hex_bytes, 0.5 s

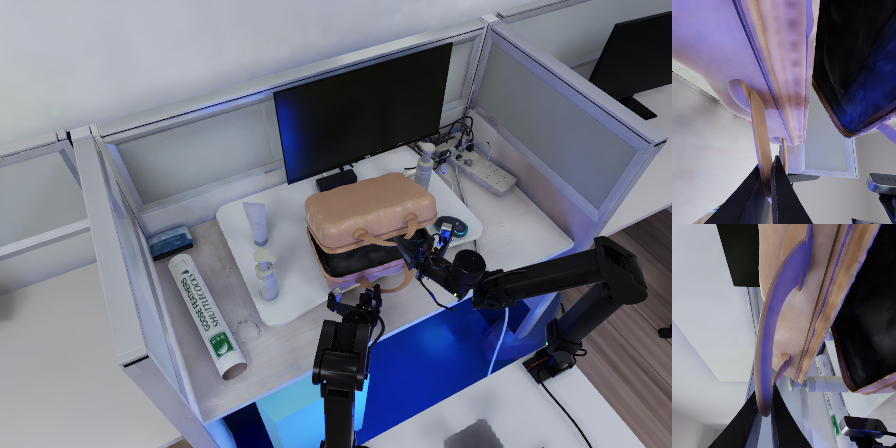R 142 868 656, -74 -3 67, -1 100 3, 8. L 105 1036 629, 34 13 93, 4 -99 12, 7. Camera 1092, 0 77 63, 100 0 0

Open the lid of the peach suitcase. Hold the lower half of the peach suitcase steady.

911560A128EA80277FFB58218198057E8823802FFF
